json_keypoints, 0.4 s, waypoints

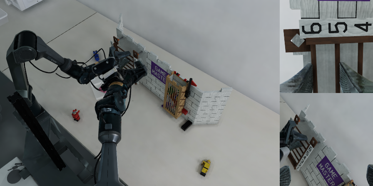R 278 -62 377, 78 54 -32, 62 -58 53, 100. L 430 113 203, 97 -22 -4, -4 -1 -100, 33. Camera -108 -512 1010, 43 43 -79, 70 -71 -1
{"right": {"points": [184.8, -126.5, 415.5, 241.5, -27.0, 345.7, 315.4, -96.6, 408.9]}, "left": {"points": [313.6, 139.9, 207.6, 429.3, 112.7, 176.1, 431.6, 113.5, 229.5]}}

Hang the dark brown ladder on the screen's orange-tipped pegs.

{"right": {"points": [184.8, -126.5, 415.2, 241.4, -27.0, 345.4, 315.4, -96.6, 408.6]}, "left": {"points": [316.1, 139.4, 202.0, 431.9, 111.7, 183.9, 433.3, 111.7, 203.9]}}
